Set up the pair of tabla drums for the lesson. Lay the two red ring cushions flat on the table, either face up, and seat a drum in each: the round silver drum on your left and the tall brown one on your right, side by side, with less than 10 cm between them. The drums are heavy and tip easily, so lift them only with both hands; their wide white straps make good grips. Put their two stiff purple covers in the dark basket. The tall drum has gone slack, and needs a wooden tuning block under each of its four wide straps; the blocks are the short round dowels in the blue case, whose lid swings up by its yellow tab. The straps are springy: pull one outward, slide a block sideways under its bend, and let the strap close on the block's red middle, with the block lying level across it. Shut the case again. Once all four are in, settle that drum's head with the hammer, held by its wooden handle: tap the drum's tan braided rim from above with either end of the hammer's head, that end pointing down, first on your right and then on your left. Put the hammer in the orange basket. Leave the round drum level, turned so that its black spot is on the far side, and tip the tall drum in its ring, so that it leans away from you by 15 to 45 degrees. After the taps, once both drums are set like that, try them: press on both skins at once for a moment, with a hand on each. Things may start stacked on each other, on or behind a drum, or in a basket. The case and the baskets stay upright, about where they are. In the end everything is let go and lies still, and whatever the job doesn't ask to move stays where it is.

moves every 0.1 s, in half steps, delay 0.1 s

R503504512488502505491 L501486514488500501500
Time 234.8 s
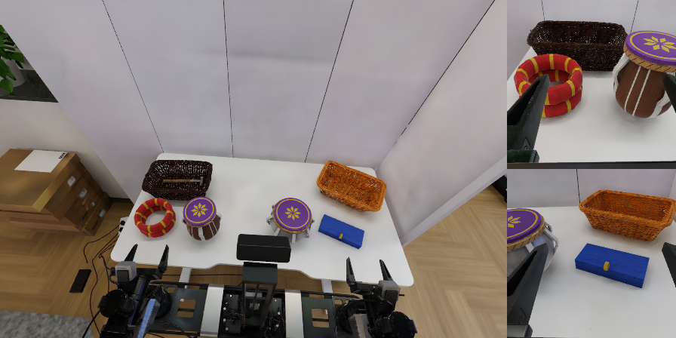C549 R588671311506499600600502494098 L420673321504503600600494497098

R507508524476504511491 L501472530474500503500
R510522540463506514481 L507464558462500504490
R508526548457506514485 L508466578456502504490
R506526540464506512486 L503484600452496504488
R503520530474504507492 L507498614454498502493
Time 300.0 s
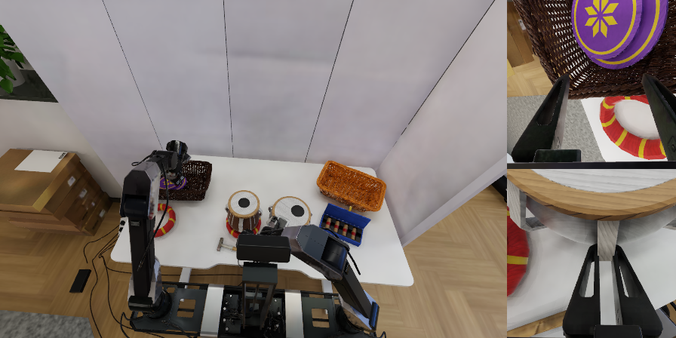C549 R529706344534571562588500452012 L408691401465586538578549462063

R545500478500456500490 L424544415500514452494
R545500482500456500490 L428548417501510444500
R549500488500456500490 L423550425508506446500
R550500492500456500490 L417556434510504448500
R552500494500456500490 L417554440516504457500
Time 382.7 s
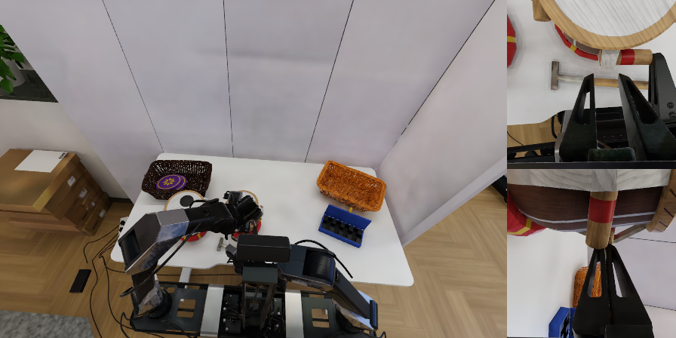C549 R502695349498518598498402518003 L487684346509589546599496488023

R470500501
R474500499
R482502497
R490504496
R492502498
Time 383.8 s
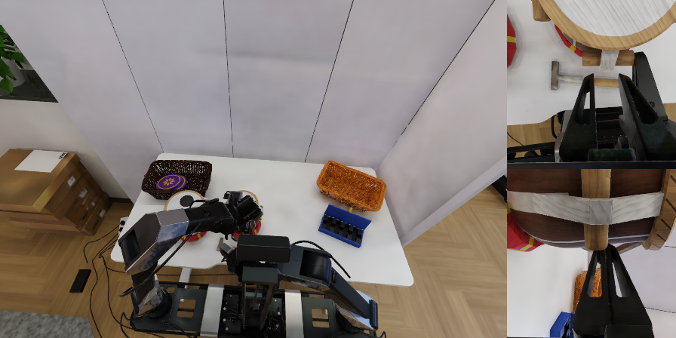C549 R498695349497518598499402518003 L487684346509589546599496488023

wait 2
R520500491 L480490503502502498500
R539498486 L462480506504504496500
R577498484496506504500 L426464503512506493493
R604494489492510510500 L402452500520508493493
R607494509485520519506 L382452493526512493490
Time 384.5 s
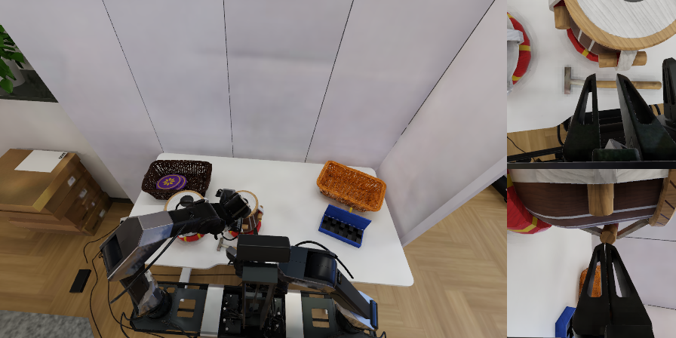C549 R506695346496520598503402520003 L478679347514585551598495482018

R599494527477530527506 L373458490530514495493
R596490540475538533507 L367470482530510493493
R596482544476542537500 L367476478528506489500
R598484546476546537505 L374484470526500489495
R600482545478548539500 L382490463528496491500
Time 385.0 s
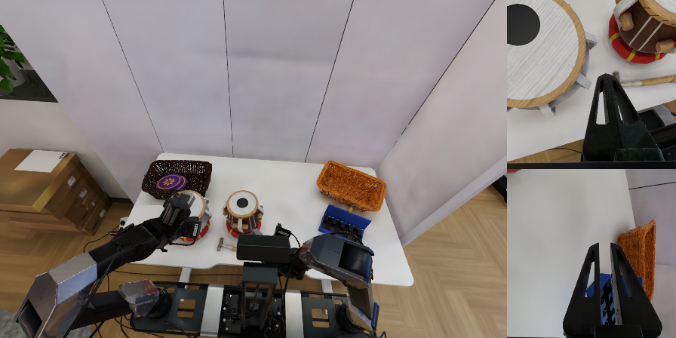C549 R528696352512542590538414535012 L450670344527569567594496467001

R602484547478548539505 L414500464524496497500
R604484547480550541500 L437504471522490501500
R608484549482552541506 L471504483510494502500
R612486551482552539500 L486506495
R623486552480552539506 L496504498
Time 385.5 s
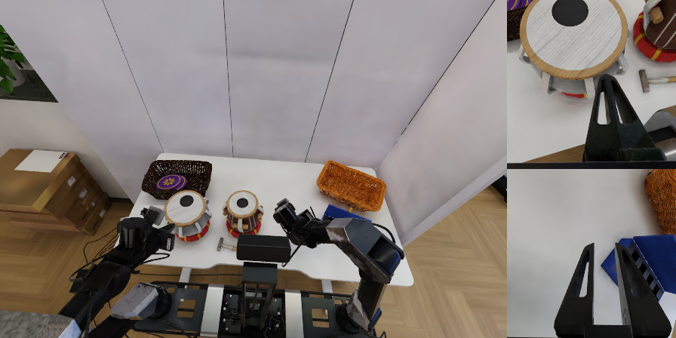C549 R550694363524567570578444527020 L435669337527557578594500467000

R628486550480552537500 L498504498
R634488548478554535500
R636492546473552533500
R636500536471552531500
R633502524471554529500
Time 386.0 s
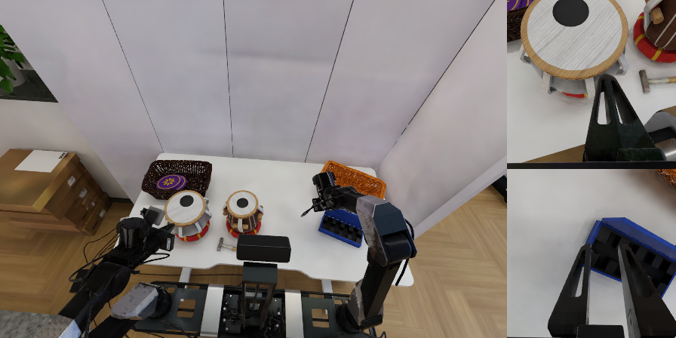C549 R578693374521588542597478499025 L435669337527557578594500467000

R616496497473554529500
R603488477477554531500
R577484474485542523500
R559486479491532514500
R529494487494516506500
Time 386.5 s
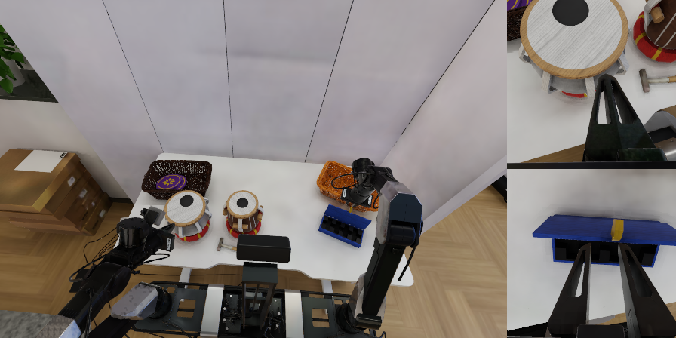C549 R601691372509598519593499462025 L435669337527557578594500467000

R516498493496506500500
R508500496
R508502496
R506502494
R506502494
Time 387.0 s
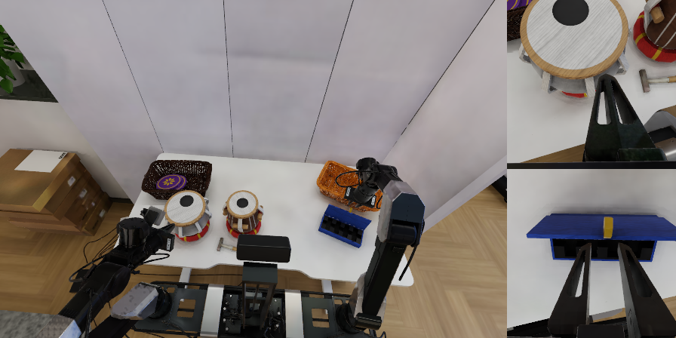C549 R603691371507598517591500459025 L435669337527557578594500467000

R506500496
R504498498
R504500498
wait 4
R502516502
R504534504500502500500
R504542502
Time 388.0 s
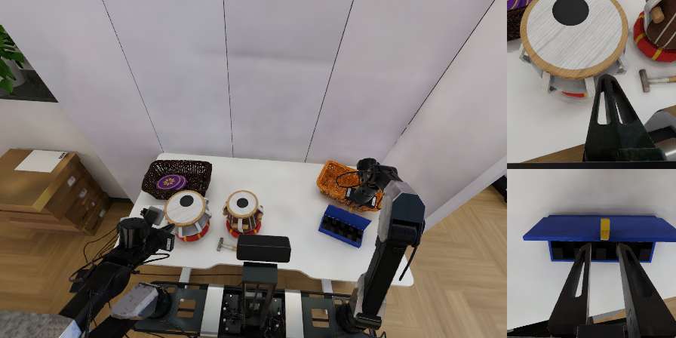C549 R603692371508598517591500458025 L435669337527557578594500467000

R504546502500504500500
R504536502
R502528500
R502514502498500500481
R500508500498500500481
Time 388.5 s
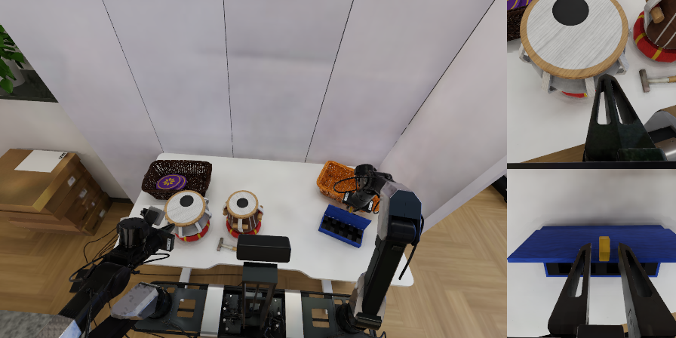C549 R604700372508598517590500456020 L435669337527557578594500467000

R500502500500500500491
hold
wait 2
R498500494510500496500
R493498486520500491500
R489498476523500487500
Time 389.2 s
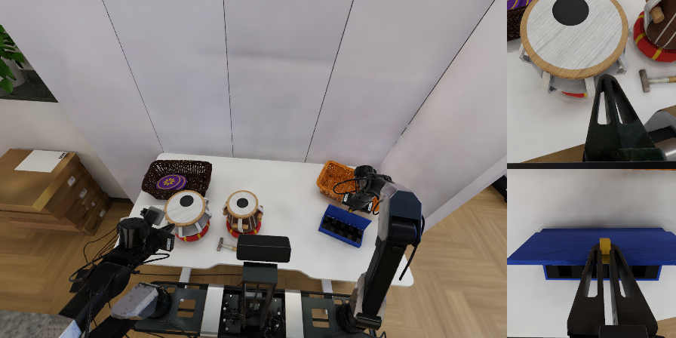C549 R604701372510597521590500456008 L435669337527557578594500467000

R487500473525500487500
R487500473525498487500
R487502471525498487500
R487504471525500487500
R487504471525500487500
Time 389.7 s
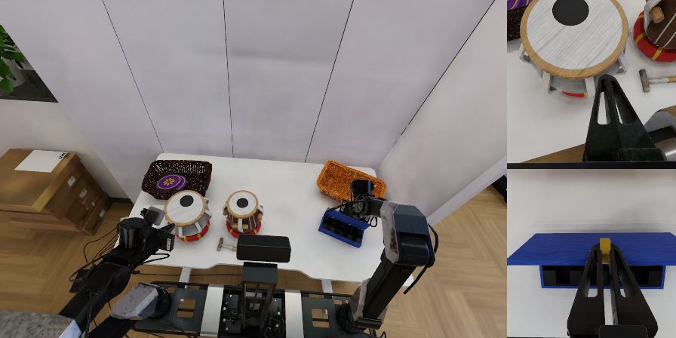C549 R602700367521587544590500456008 L435669337527557578594500467000

R487506473524500489500
R487506475524498489500
R487508477522498489500
R487508475520500489500
R489510476520500491500
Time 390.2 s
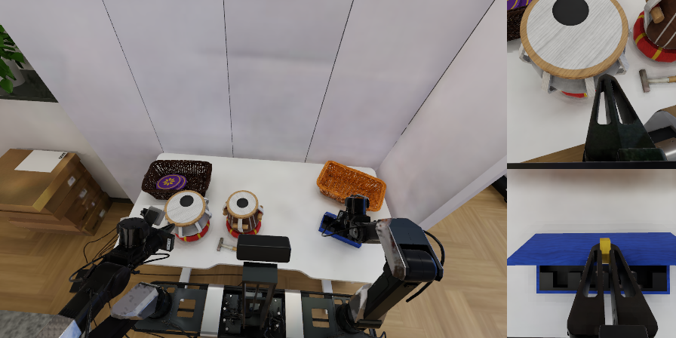C549 R600701363530573561590500456008 L435669337527557578594500467000

R489512474518498491500
R482522467508498496500
R478532461
R476548455486498507500
R474564451472496511500
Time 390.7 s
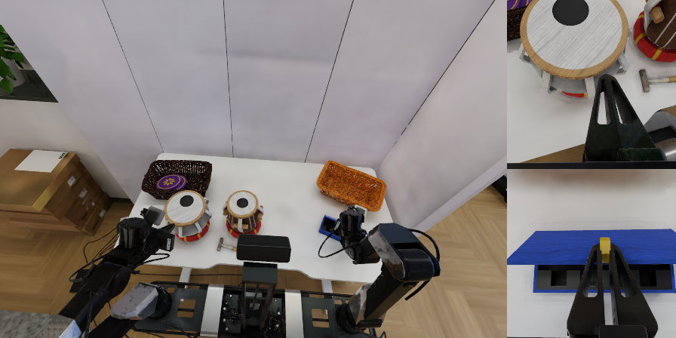C549 R598703357535563569589501454008 L435669337527557578594500467000

R478570459468496511500
R482570465468498511500
R489558476474498509500
R493546484480498509500
R494528490490498506500
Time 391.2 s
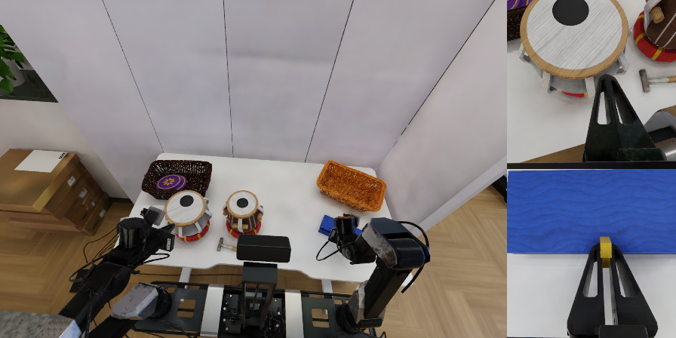C549 R594716350528578556590500455008 L435669337527557578594500467000

R496514492494498502500
R496506496
R496504498
R496504498
R496506496
R498506496
R498504498
hold
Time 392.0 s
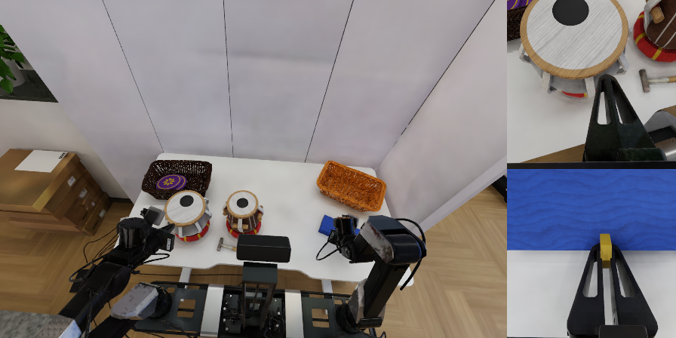C549 R594718349527580554590500456008 L435669337527557578594500467000

hold
hold
R500502498500500500516
R498500498500500500516
R504498500500502498510
R504496502
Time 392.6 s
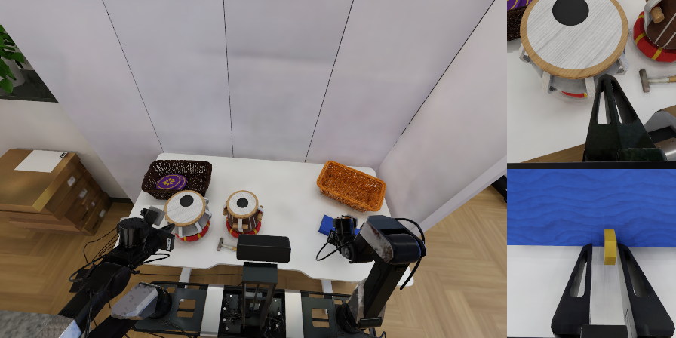C549 R593719349525581553590500457023 L435669337527557578594500467000

R498478494
R489462482
R455444480508482502500
R427438483510464502500
R404462496512448503505
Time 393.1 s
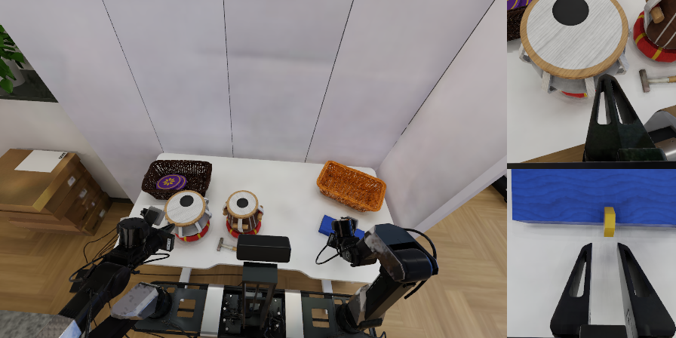C549 R588713344523581554592499462023 L435669337527557578594500467000

R388486513514438505505
R382506513512434507505
R380516505508434508500
R376516504508436506500
R372516504508438504500
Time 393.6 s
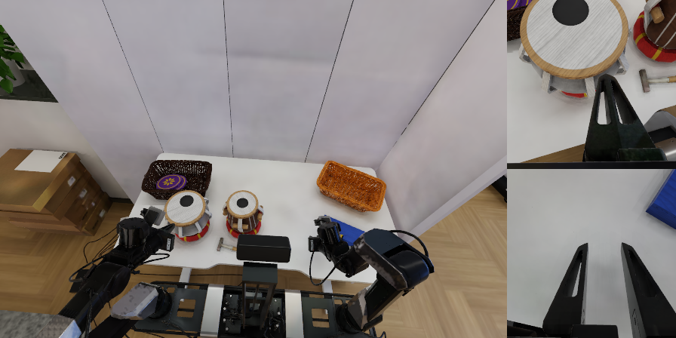C549 R560711346484575565598507516030 L435669337527557578594500467000

R370514500508438504500
R370512498508438504500
R370508494510438504505
R369508492510438502505
R373508486510436504500
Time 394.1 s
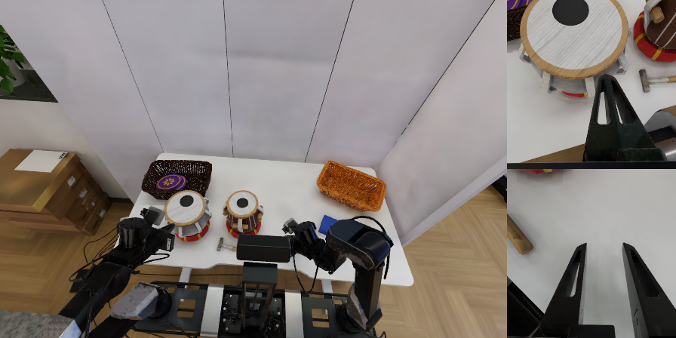C549 R529715345450570550575506566033 L435669337527557578594500467000

R377508482510436508500
R390508469510440510500
R398506461510444510500
R424502465508458508500
R447500476506472506500
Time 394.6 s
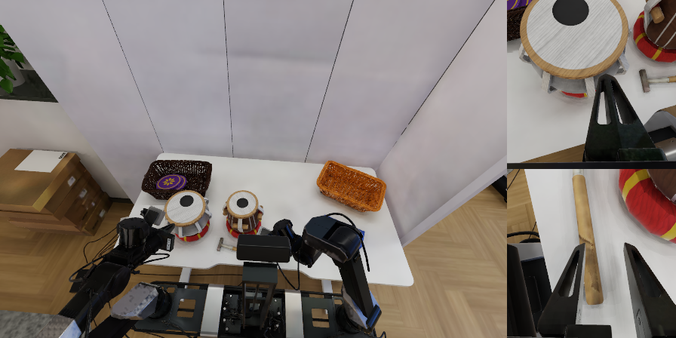C549 R502717337426563522530502595034 L435669337527557578594500467000

R473498489504486504500
R490498496
R496496500
R496496500
R496496502
R496496500
R498496500
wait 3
R484510505
R466524510
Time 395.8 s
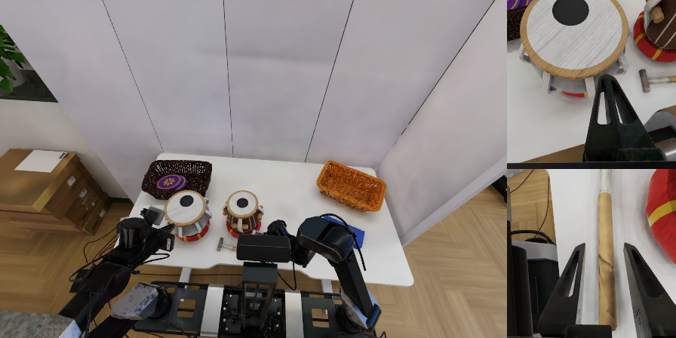C549 R496717335423561516521500598034 L435669337527557578594500467000

R457534512
R456538510498498498500
R466528508
R476520505
R490512502500500498465
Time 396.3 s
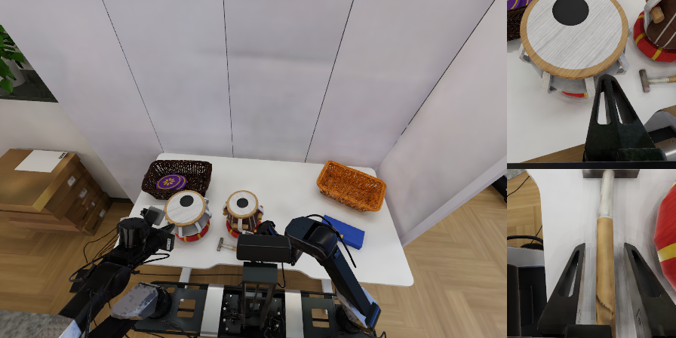C549 R487723337422561516520500598034 L435669337527557578594500467000

R496506500500500498465
R500504500498502500480
R500504498498500500485
R502504498498500500485
R502504498498500498485
R500504498
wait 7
R504482494
R505460488
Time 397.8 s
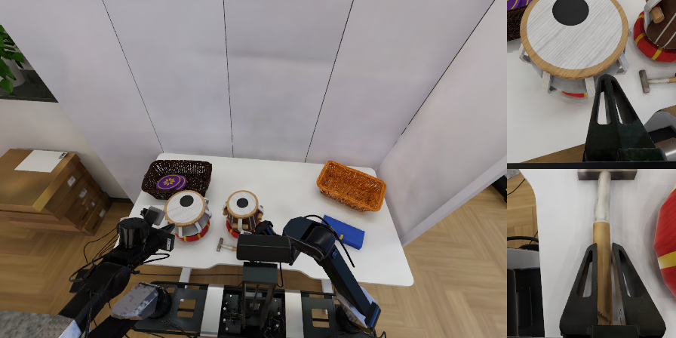C549 R486724338423562516520500598015 L435669337527557578594500467000

R505422480498502504490
R501388478499506512490
R489366480489520527490
R481362483478532539490
R479374489476536545490
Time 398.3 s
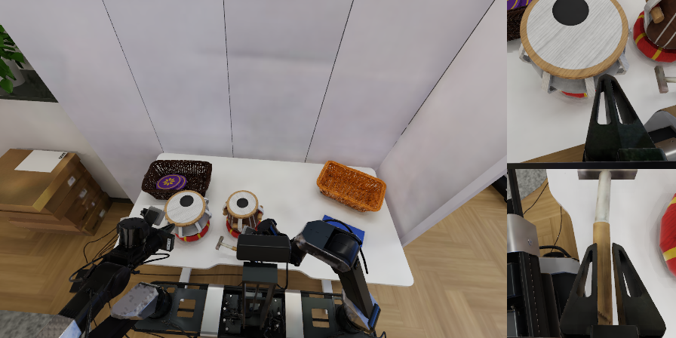C549 R487706332420558517530515594015 L435669337527557578594500467000

R482388497476538545490
R486402507478542545490
R489406513480544545490
R493414520482544545490
R495416526484544545490
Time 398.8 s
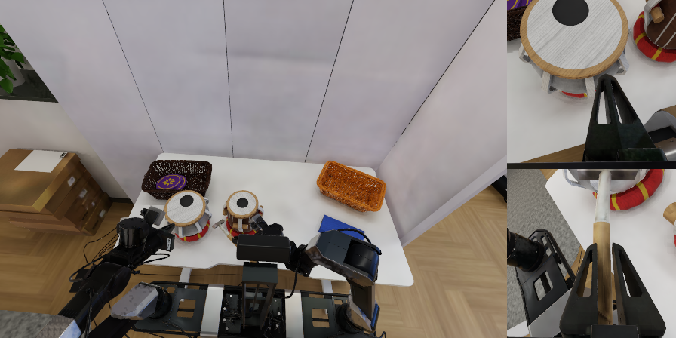C549 R484685333415535539552551568015 L435669337527557578594500467000

R499426530482546543490
R501430532480548541490
R502436536480548541490
R504444536482550541490
R508456536482550539490
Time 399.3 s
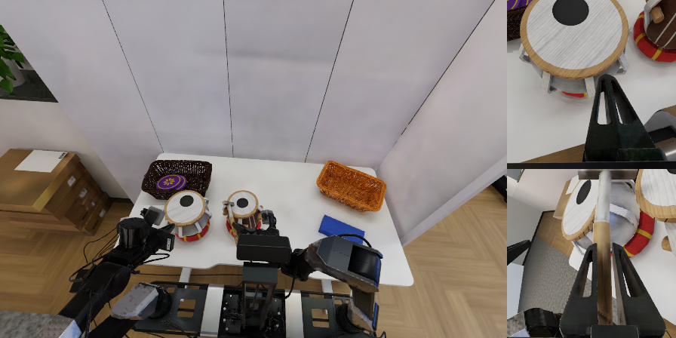C549 R485673342431521570554579529015 L435669337527557578594500467000

R510466534482550539490
R513472529486550541490
R513474525490550543490
R517476519492548546490
R519476513496546548490
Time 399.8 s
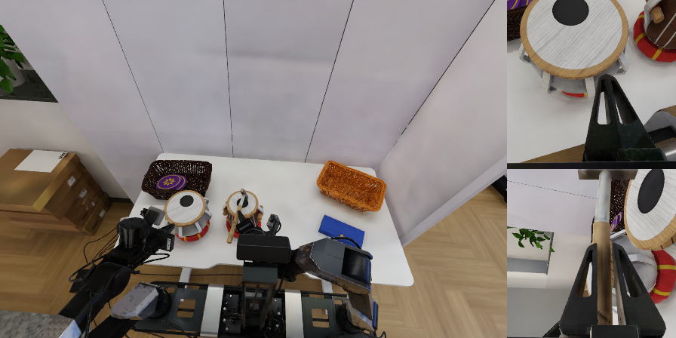C549 R490669350464516592528596495015 L435669337527557578594500467000

R520468503500540552490
R520464497502536554490
R518466495504528544490
R512472495503518532490
R506480498503510518490
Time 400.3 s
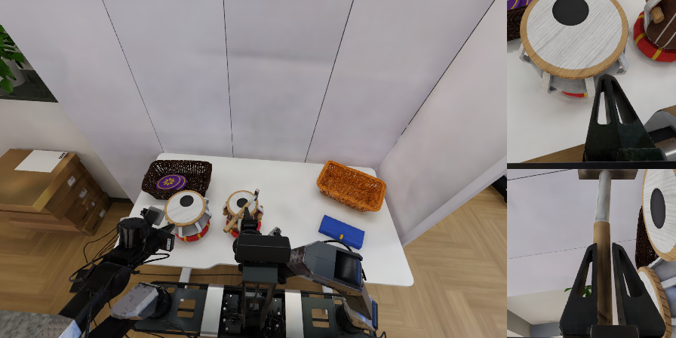C549 R495665350491508599487599491015 L435669337527557578594500467000

R502484500502504508490
R502486502
R504486502
R504486502
R504486502
R504488502
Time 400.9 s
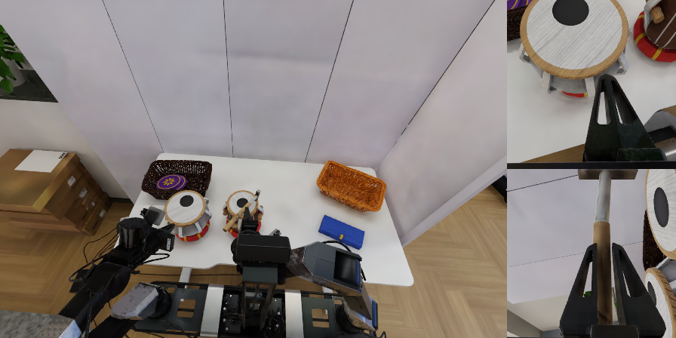C549 R495664350493507600483598492015 L435669337527557578594500467000

R502490502
R502494502
hold
hold
hold
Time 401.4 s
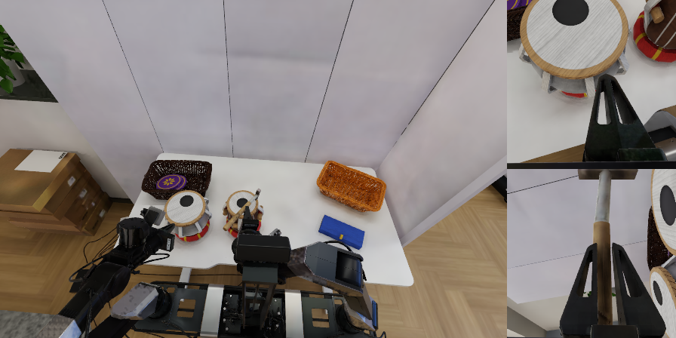C549 R495663350493506600481598493015 L435669337527557578594500467000

hold
R510512498500498496490
R520522495498496494490
R516542495498498494490
R508556498
R500556500
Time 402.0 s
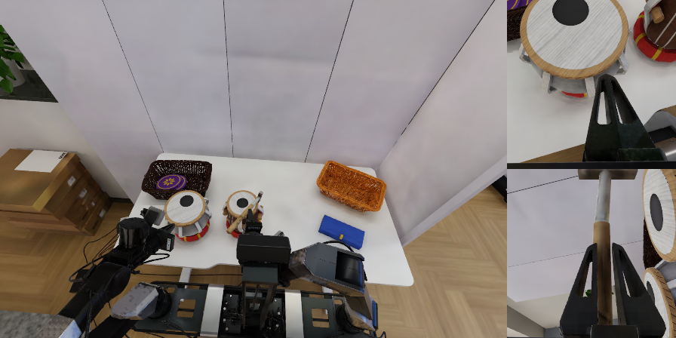C549 R497666349492506599481598492015 L435669337527557578594500467000

R500552500498500494490
R500530500
R500520502
R500500500498498494490
R500480500498498494490
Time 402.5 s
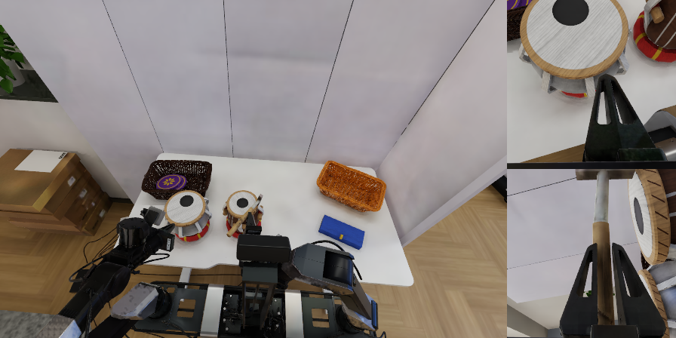C549 R497671349492506600480598493015 L435669337527557578594500467000

R484462501498490490490
R468444501500482490490
R442464501499470484490
R422492500499460476490
R412514500497456472490
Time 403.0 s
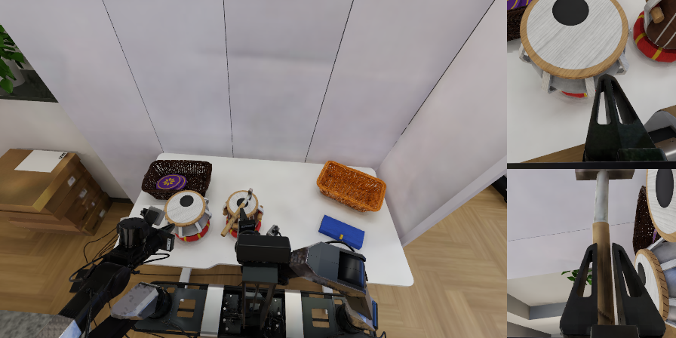C549 R488664348475509596494599489015 L435669337527557578594500467000

R412520502497456472490
R440540505499472480490
R468556505500486490490
R488564503500494494490
R498560502
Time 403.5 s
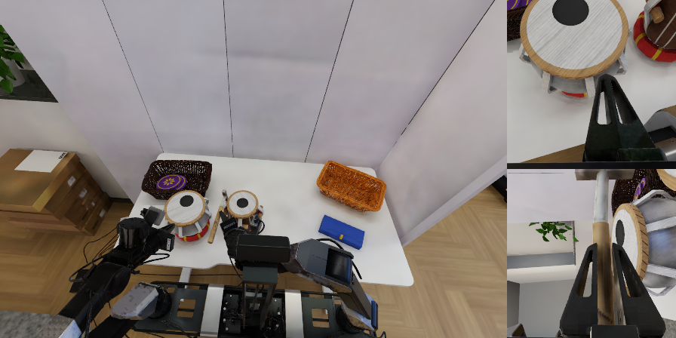C549 R473670348452515587512599489015 L435669337527557578594500467000

R502536502
R502522502
R502496502498500494490
R502476502498500494490
R515448515499494484490
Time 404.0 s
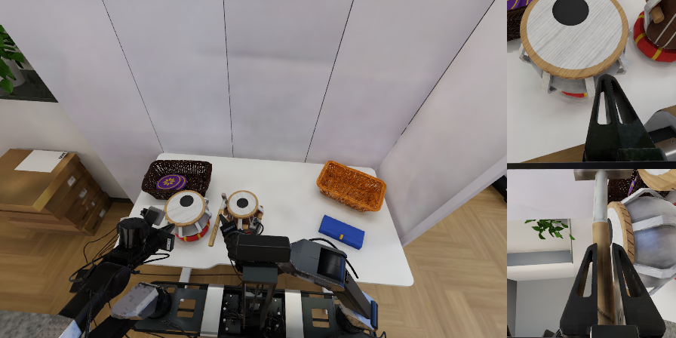C549 R472674348452516586514598490015 L435669337527557578594500467000

R525420529501488478490
R558430553503478468490
R583458566504470458490
R612494575502472454490
R617510571500472456490
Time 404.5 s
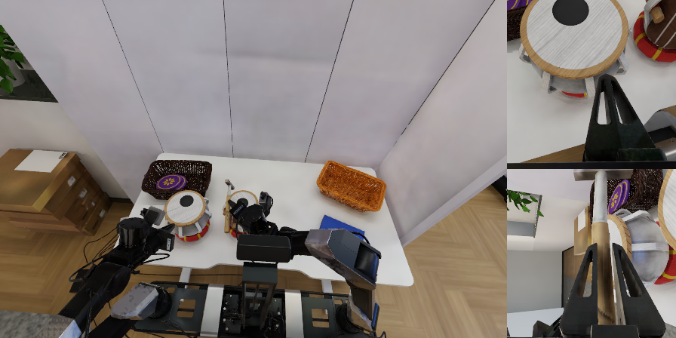C549 R483663357442531575545590498014 L435669337527557578594500467000

R621514567502476466490
R621516563503480472490
R623518560503484478490
R621518561505486482490
R621520561505490484490
